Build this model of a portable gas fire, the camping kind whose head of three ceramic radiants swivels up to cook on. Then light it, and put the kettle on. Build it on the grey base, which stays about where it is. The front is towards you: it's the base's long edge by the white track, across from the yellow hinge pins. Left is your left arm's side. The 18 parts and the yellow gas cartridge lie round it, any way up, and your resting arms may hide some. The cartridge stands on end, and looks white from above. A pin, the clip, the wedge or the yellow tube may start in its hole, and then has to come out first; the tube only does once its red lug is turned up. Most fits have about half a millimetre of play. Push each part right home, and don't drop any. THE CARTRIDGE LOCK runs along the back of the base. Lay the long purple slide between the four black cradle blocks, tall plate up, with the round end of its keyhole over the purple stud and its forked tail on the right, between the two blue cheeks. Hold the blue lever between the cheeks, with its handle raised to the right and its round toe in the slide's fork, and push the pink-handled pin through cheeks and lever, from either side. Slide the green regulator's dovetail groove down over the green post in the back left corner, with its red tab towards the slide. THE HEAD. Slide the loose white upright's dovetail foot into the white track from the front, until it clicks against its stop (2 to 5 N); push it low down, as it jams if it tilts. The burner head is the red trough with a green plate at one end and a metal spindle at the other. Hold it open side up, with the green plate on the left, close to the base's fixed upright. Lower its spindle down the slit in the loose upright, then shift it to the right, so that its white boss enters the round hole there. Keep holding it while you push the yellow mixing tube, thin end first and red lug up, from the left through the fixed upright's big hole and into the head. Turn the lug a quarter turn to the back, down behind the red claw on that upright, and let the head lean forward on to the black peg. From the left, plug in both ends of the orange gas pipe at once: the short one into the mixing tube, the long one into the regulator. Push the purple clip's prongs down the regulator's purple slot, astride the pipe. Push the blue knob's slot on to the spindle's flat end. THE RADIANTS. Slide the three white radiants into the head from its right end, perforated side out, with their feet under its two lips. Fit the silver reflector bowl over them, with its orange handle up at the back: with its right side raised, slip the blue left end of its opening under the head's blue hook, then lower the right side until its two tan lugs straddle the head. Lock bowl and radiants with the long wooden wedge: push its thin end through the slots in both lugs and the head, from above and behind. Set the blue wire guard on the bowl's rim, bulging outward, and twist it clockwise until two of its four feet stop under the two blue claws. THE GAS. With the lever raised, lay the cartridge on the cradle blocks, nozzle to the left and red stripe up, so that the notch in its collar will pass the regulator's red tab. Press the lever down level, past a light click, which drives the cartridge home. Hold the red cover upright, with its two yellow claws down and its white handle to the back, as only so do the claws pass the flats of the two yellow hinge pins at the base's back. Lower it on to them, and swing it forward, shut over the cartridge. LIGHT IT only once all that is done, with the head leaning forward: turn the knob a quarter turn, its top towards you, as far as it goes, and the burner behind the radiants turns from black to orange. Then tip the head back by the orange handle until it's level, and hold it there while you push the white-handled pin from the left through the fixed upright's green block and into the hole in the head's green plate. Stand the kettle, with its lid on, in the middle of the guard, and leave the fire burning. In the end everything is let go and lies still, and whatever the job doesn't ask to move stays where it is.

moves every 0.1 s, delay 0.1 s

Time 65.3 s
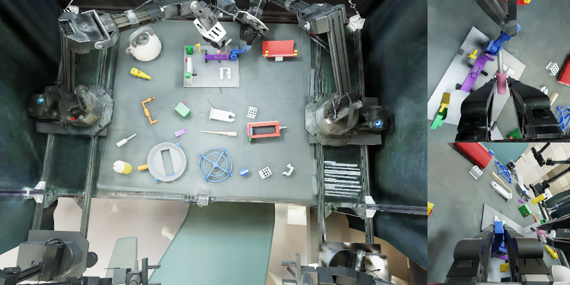C580 R529738381464534413429430501011 L510733378547587486556459428014

L516507475491483493490
L516507475492482493490
L515509477492482493490
L515509477492482493490
L513511479492483493490
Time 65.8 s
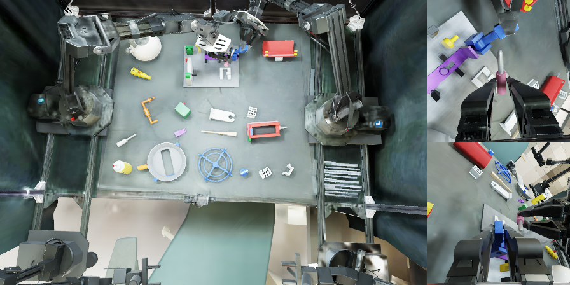C580 R529738381464534413429430502011 L516738370557582489569446452014

L512511480492483493490
L507507486494489496490
L505507488494489496490
L504510490494488496490
L503511491495489497490
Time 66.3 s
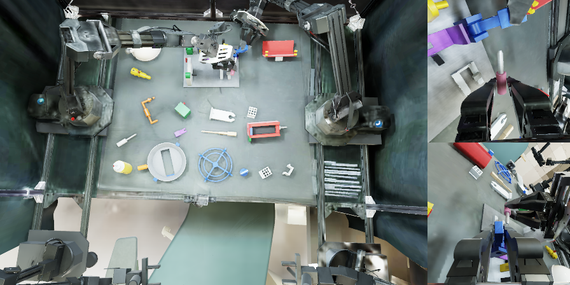C580 R529738381464534413429430502011 L521743364566575495572434478014

L502512491495490498490
L500514492495491498490
L499515494495492499490
L498515498496493499490
L498513500497495500490
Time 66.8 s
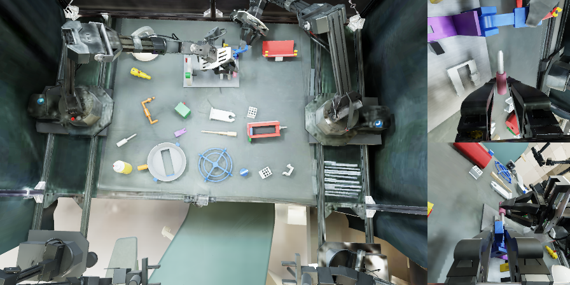C580 R529738381464534413429430502011 L523745363571571500570429496014

L497512498498497501490
L497509499
L496508499
L496508499
L497507498
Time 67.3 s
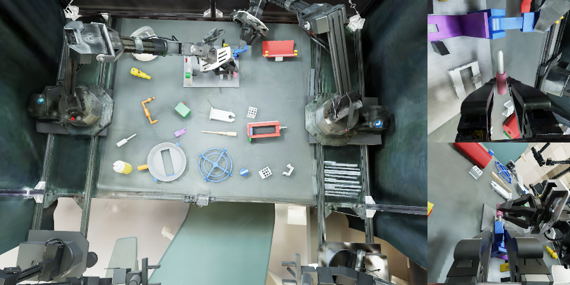C580 R529738381464534413429430502011 L523747364572570502570428501014

L497507498
L497506498
L497505498
L497505498
L497505499
L497505499
L498503499
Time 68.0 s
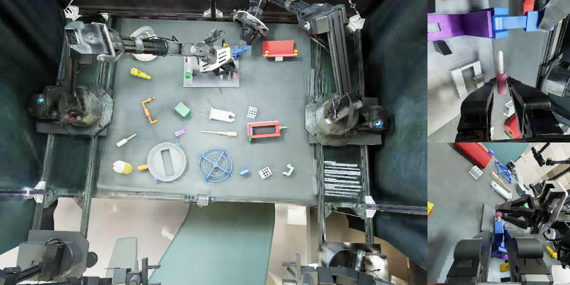C580 R529738381464534413429430502011 L523748364571570501570429501014

L498502499
hold
hold
hold
hold
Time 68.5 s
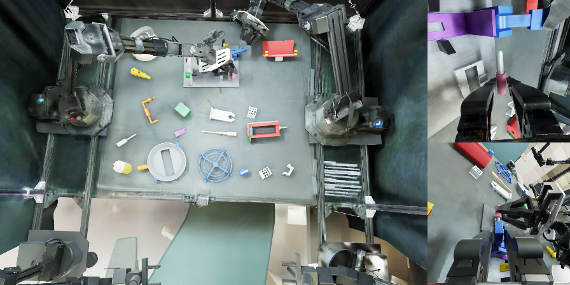C580 R529738381464534413429430502011 L522749363570571501571430500014

L500499501
L500499502
L501499504
L501499506
L501499508
L502497510500500498490
L503496509
L504496507
L504495505
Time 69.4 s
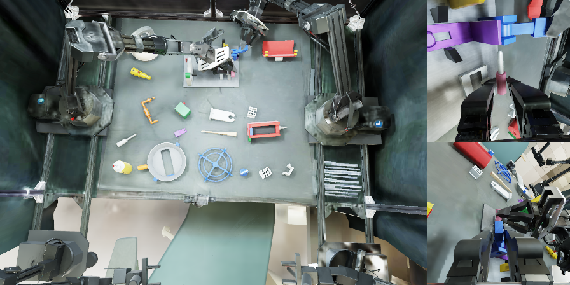C580 R529738381464534413429430502011 L522749366570571501571430500014

L504495503
L504495504
L504495504
L503496503
L502497502
L501499500
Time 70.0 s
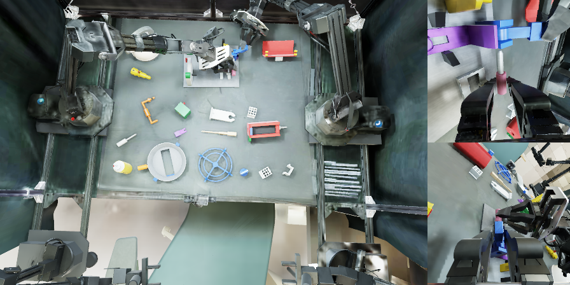C580 R529738381464534413429430502011 L522749367571570501570429500014

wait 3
L500500500
L500500501
L500500502
L500500503
L500500504
L500500505
L500500505
L500500506
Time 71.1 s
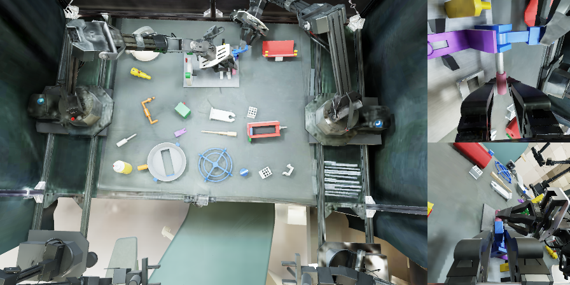C580 R529738381464534413429430502011 L523748368571570501570429500014

L499500507
L499499508
L500499506
L500499508
L500500511501500500490
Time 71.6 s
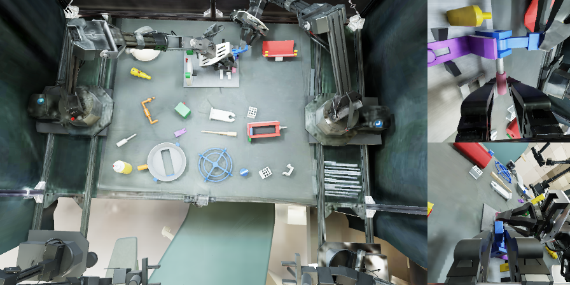C580 R529738381464534413429430502011 L523748369571570500570429500014

L500500512
L500500500500500500490
L500500500
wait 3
L498501501
L498500502
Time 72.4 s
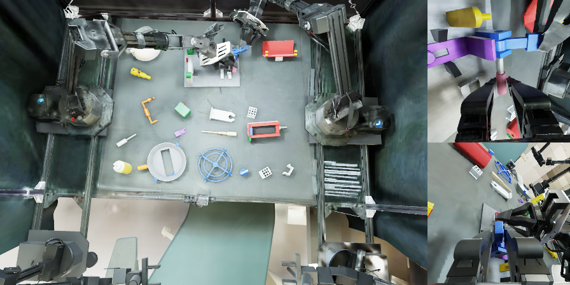C580 R529738381464534413429430502011 L523748370571570499570429499014

L497500503
L497500505
L497500506
L497500509
L498500511
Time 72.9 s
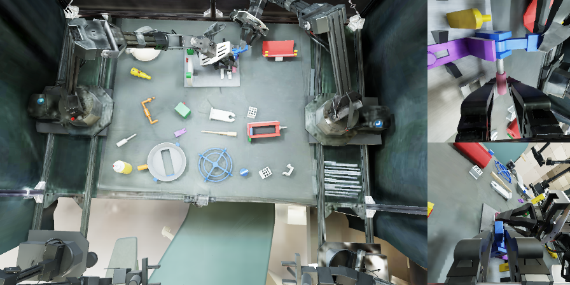C580 R529738381464534413429430502011 L523748370571570499570429498014

L498501512
L498500512
L498500513
L498500514501498501490
L498501515
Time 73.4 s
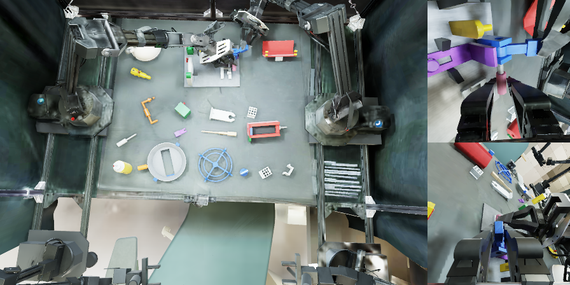C580 R530738381464535413429430501011 L523749372571570499570429498014

L498500516
L498500514
L498500513
L498500511
L498500510
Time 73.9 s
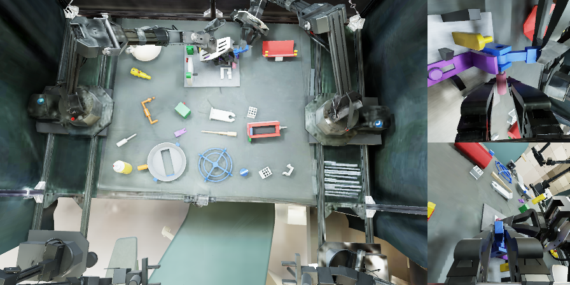C580 R530738381464534413429430501011 L523749374571571500571429498014

L498499508
L498500508
L498500508
L498500507
L498500508
L498500508
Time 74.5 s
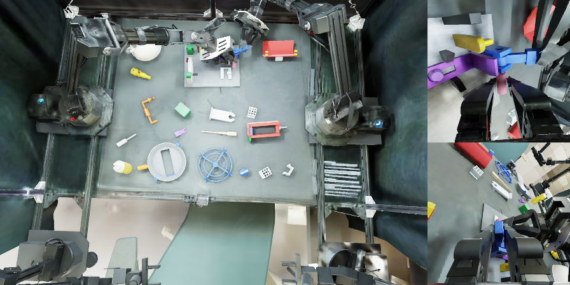C580 R530738381464534413429430502011 L523749375570571499571430498014

L498500507
L498500507
L498500507
L498500507
L498500508
L498500509
L498499511
L498500512
L499499513
L498500514
L498499513
L499499509
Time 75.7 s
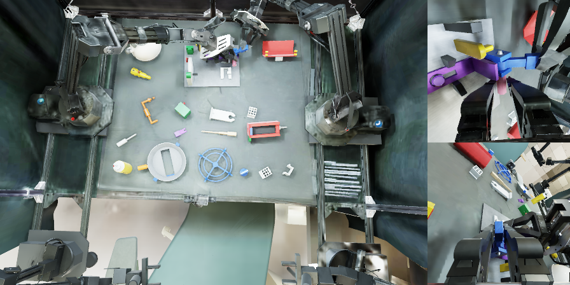C580 R529738382464534413429430502011 L523749377570571499571430499014

L498499508
L498500507
L498500507
L498500507
L498500507
L498500507
L498500507
L498500507
L498500507
L498500507
L498500507
L498500506
L498500506
L499500504
L499501502
L499501501500500500490
L499501500
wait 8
L499501500500500501516
L499501500500500501516
L499501500500500500512
L502500493
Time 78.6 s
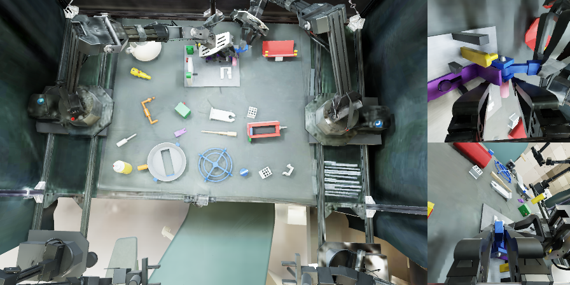C580 R529738382464534413429430502011 L522749379570571500571430499027

L502500493
L502500493
L502500493
L502500493
L502500494
L501500495
L500500497
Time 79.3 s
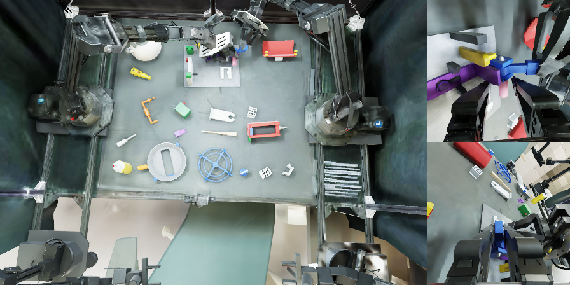C580 R529738381464534413429430502011 L522749379570571500571430499028

hold
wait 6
R500500500500500500515
R500500500500500500515
R500500500500500500512
R504500505
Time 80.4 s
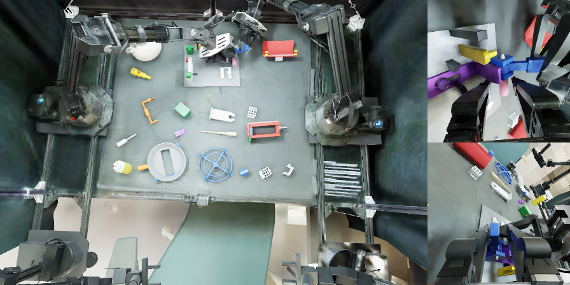C580 R528738380466534412429430500024 L522749378570571500571430499028

R506500508
R506500508
R505500506
R503501503
hold
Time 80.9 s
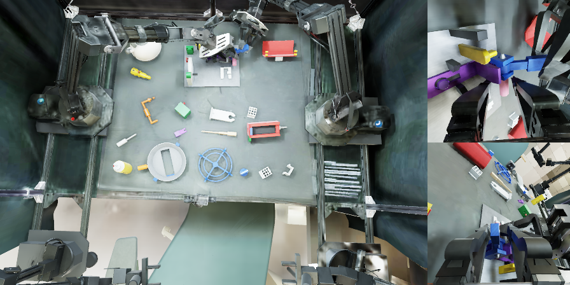C580 R529738381464534413429429501025 L522749378570571500571430499028

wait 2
R501499503 L498497499
R503498506 L496494499
R505493509 L491489502502500500500
R508490511 L488485504504500500500
R508483500 L487485510509500500500
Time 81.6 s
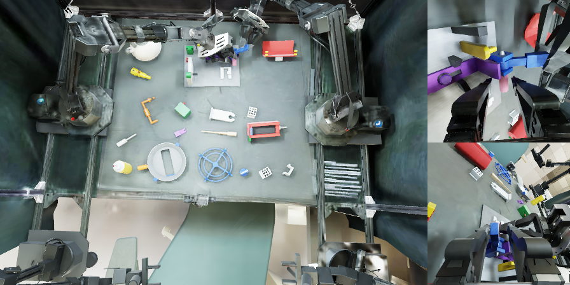C580 R530736383465534413429429501025 L521747377570571500571430498028

R506477488 L489487515513500500500
R499473474 L491492517515501500500
R494474467 L493495516516502501500
R491478465 L495497513514502501500
R487479463 L493497513514502501500
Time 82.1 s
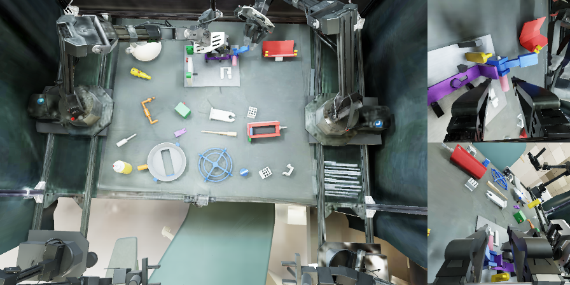C580 R532727377464534413429430502025 L517744382570570512571432483028

R485480462 L493499509514504502500
R484481464 L492499508513504503500
R483482463 L492497507515506503500
R483482462 L490497508517507504500
R488488473 L493497506512504502500
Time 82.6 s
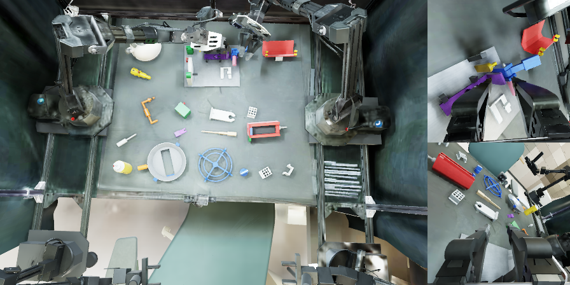C580 R526719362464535413429429501025 L514743386569569522572440464028

R491492481 L493496507513504502530
R494495487 L492495509515505502530
R496497490 L490493512518507503518
R497499491 L490491514518507502500
R497499494 L489491516519507502500
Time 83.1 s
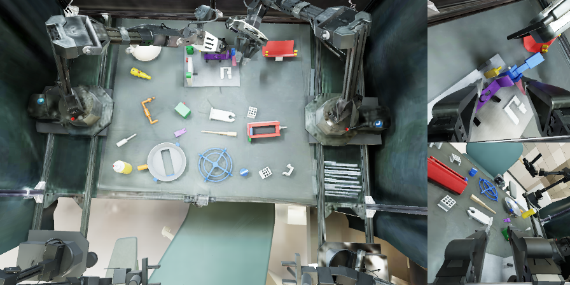C580 R523716357464535413429429501025 L511741389569566530570451447057

R498500495 L488490518520507501500
R498500495 L486487521520506501500
R498500495 L484486523520505500500
R498500496 L483486523519505500500
R499500497 L483485524519505499500
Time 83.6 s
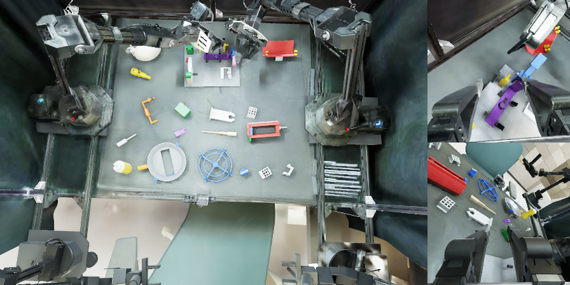C580 R523716356464535413429429501025 L506736395573556540562473426057

L482484523519506499500
L481485520518507499500
L481484517518508499500
L480484514518509499500
L481485508518511499500
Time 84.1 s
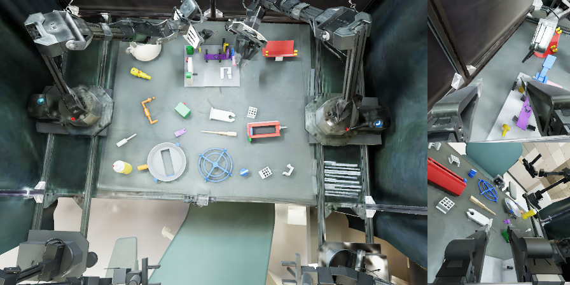C580 R523716355464534413429430501025 L499728403579542545552496414057

L480486504517512499500
L481488497516514499500
L481490492515515499500
L481493486513516498500
L480496482511516499500
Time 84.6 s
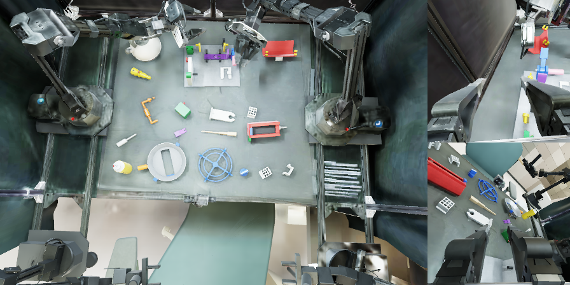C580 R523716355464534413429430501025 L491721402588529537532519407057

L480499476509517499500
L479501472508518500500
L479504468506519500500
L477507465504519500500
L484507477501512500500
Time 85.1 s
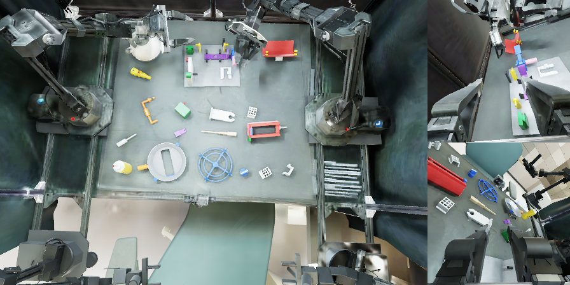C580 R523716355464534413429430501025 L483719390596523515506535407057

L484510476498511501500
L483514471497513501500
L484513475496511501500
L484514474494510501500
L483517470493511502500
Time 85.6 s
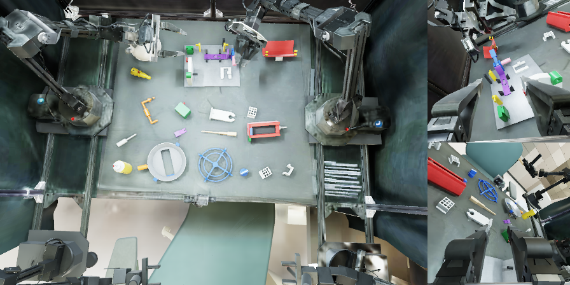C580 R523716355464534413429430501025 L476721377597523495487537408057

L485516473493510501500
L486519472490510502500
L486523469488511502500
L487522473488509503500
L488524472487509504500
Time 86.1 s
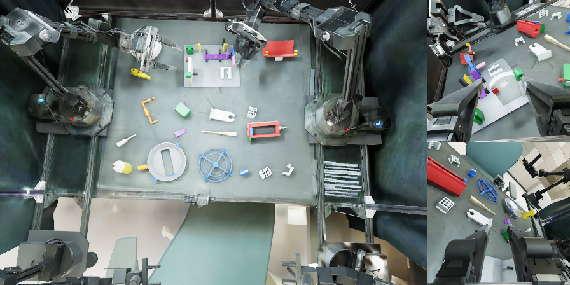C580 R523716355464534413429430501025 L471725364594523476470530410057

L489526469486509504500
L491524474487507504500
L492525472488509505500
L492528467488511506500
L494524472489509505500
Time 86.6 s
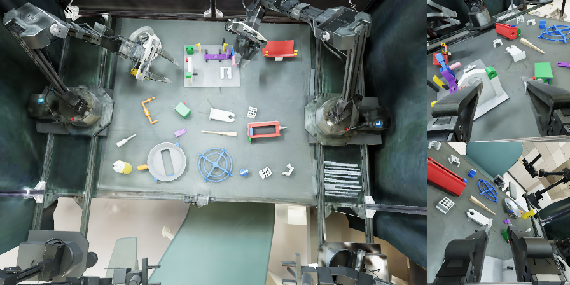C580 R523716355464534413429430501025 L467733354589523461456518412057

L494524472490510506500
L494524474492510506500
L494523476493509506500
L497517483494506504500
L498514488495505503500
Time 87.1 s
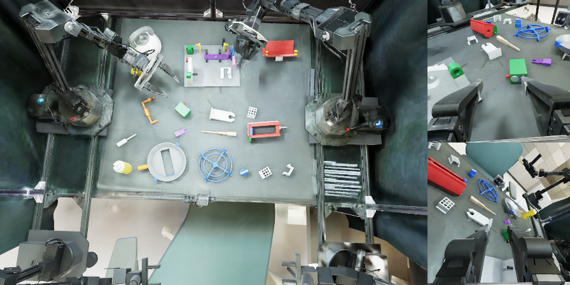C580 R523716355464534413429430501025 L465740343581525447444508418057

L498514489495505503500
L497513489496506503500
L498512490496505503500
L498511491496504502500
L498510493496503502500
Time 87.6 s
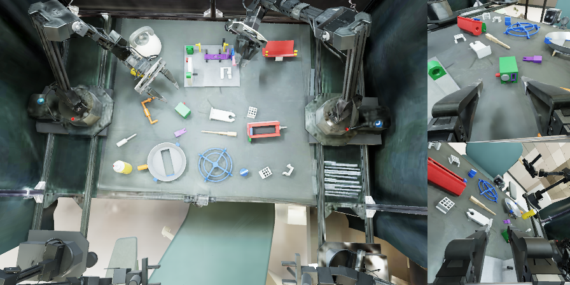C580 R523716355464534413429430501025 L464744338575526439436505423057

L498510493496503502500
L498509493497503502500
L498509493497503502500
L499507495497501502500
L499506497497500502500
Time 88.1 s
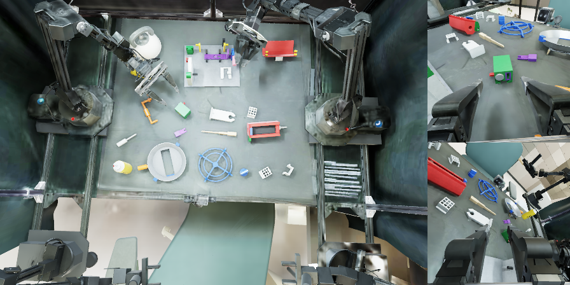C580 R523716355464534413429430501025 L463746336572526436433503426057

L499505499497500502500
L499506499497500502500
L499505499497499502500
L499505499497499502500
L499504499
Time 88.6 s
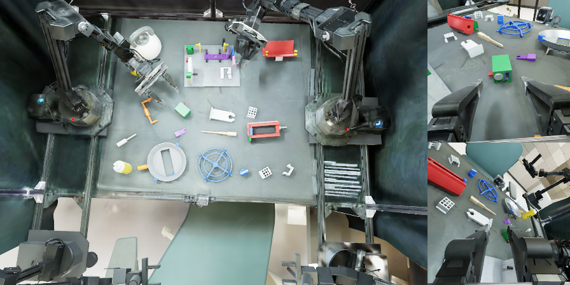C580 R523716355464534413429430501025 L463747335571526435432503426057

L499503499
hold
hold
hold
hold
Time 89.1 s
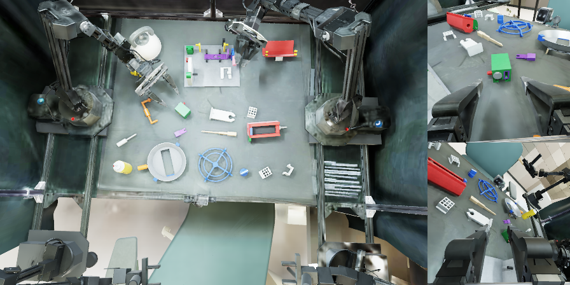C580 R523716355464534413429430501025 L463748335571526435433501426057

L501500498
L503500496
L507501492500499500500
L510502489
L510504488
L508504489500499500500
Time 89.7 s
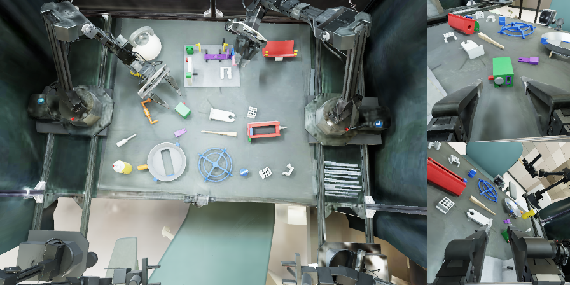C580 R523716355464534413429430501025 L466748333572526436434500425057

L507504491
L505503492
L504503493500500500494
L504504493500500500494
L504503494
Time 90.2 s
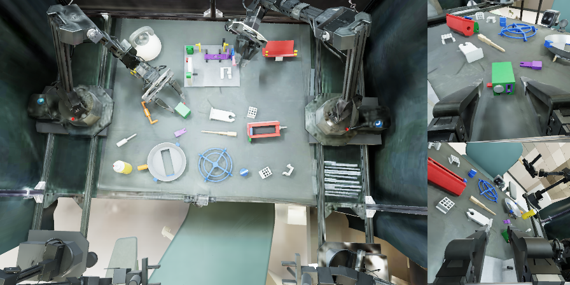C580 R523716355464534413429430501025 L469748330573525436434500425056

L503503495
L502502497
L501502498
hold
hold
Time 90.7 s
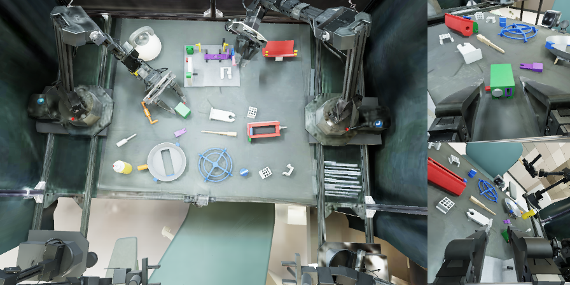C580 R523716355464534413429430501025 L471749328573525436435499424052

hold
hold
L499501500501500500460
L499500500501500500460
L499500500500500500462
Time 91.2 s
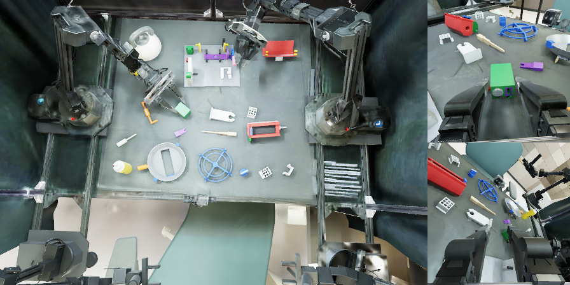C580 R523716355464534413429430501025 L471750328573525437434500425037

L499500499500500500466
L500500500500500500466
L500500500500500500466
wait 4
L499498500502500500490
L499496500504500499490
L499491501510499498490
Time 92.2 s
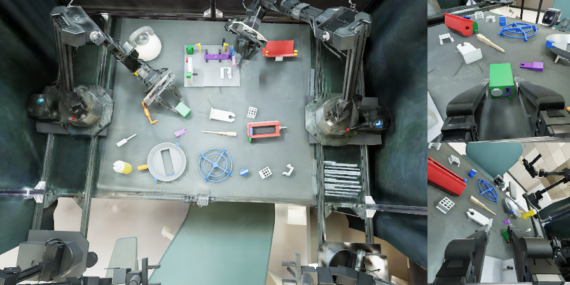C580 R523716355464534413429430501025 L471749328573526437434501425035

L499487501514499496490
L500482502517499495490
L500479502519498494490
L500478504520498493490
L500479504520498493490
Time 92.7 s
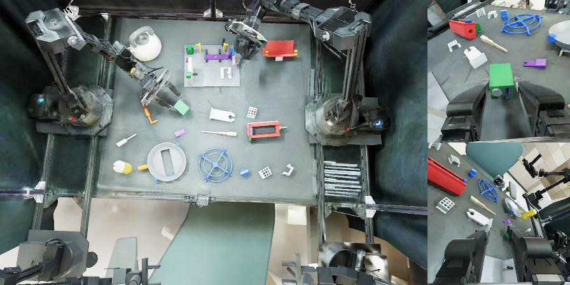C580 R523716355464534413429430501025 L470744329576535445436524427035

L500480506520497494490
L500481506520497494490
L500481507520497494490
L500480509520497494490
L500480510520496494490
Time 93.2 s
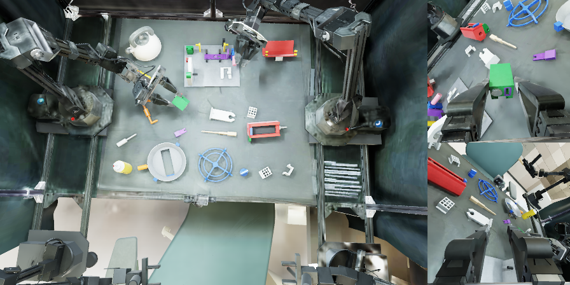C580 R523716355464534413429430501025 L470736331581542460442553438035

L499480511520496494490
L499481512519495495490
L499481514519495496490
L499481515519495497490
L498481517519494497490
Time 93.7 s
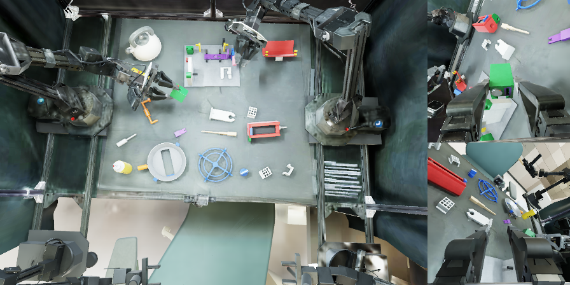C580 R523716355464534413429430501025 L469728336586545478450575457035

L498483518519494499490
L498483519519493500490
L498484521518493501490
L499484523518492502490
L499485525517492504490
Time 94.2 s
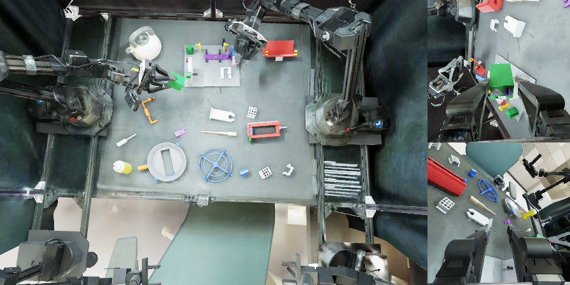C580 R523716355464534413429430501025 L467722342588548498453585478035

L501483527517492505490
L503482529516492507490
L504484530516492509490
L506485528514492508490
L505488521508495508490
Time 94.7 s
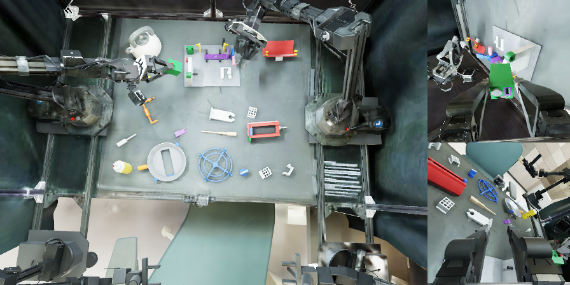C580 R523716355464534413429430501025 L465718355580555524444583498035

L505491521505494511490
L506494524503492514490
L507496526502491515490
L508498526503493516490
L509498526503494517490
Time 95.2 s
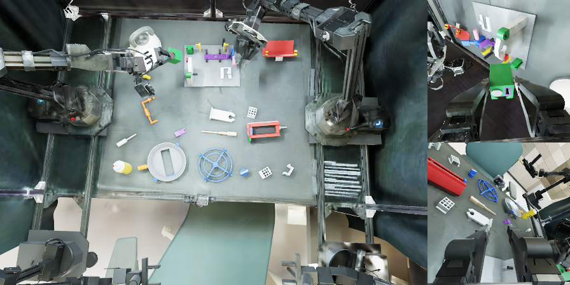C580 R523716355464534413429430501025 L464718364564567537427568503035

L510500524502494517490
L511501524500494517490
L512503523499496518490
L513504523498496518490
L514505522496496518490
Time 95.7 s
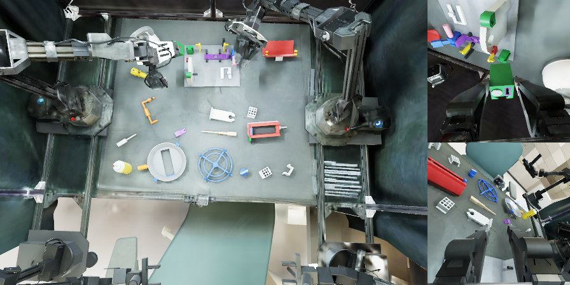C580 R523716355464534413429430501025 L467722373539582541409542501035

L515507521495497518490
L517509520494498517490
L518510518493499516490
L514504513495499509490
L512503511496499507490
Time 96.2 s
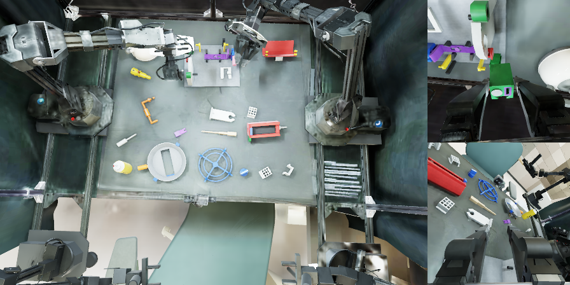C580 R523716355464534413429430501025 L471728378514593535401516499035

L513503511496499506490
L513504511496500506490
L511500510497499503490
L509499508498499502490
L508499508499499501490
